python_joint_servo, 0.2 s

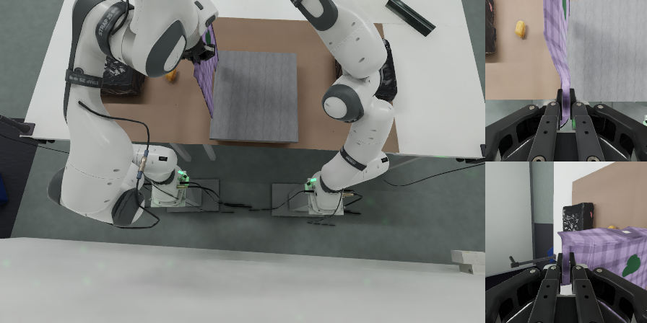R joints 19 25 31 -49 18 116 45, 531 170 573, 14 79 -60, 1 -61 -79, 11. L joints -6 -47 -25 -105 -10 79 -26, 242 171 508, 30 3 -95, 0 -100 -3, 11. Camera -221 8 1101, 25 1 -97, 5 -100 0
right.servo_j([0.330, 0.439, 0.534, -0.862, 0.321, 2.016, 0.785])
right.gripper.move(0.011)
left.servo_j([-0.106, -0.813, -0.439, -1.839, -0.170, 1.381, -0.450])
left.gripper.move(0.011)

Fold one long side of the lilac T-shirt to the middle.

right.gripper.move(0.000)
left.servo_j([-0.106, -0.813, -0.437, -1.843, -0.172, 1.386, -0.449])
left.gripper.move(0.000)
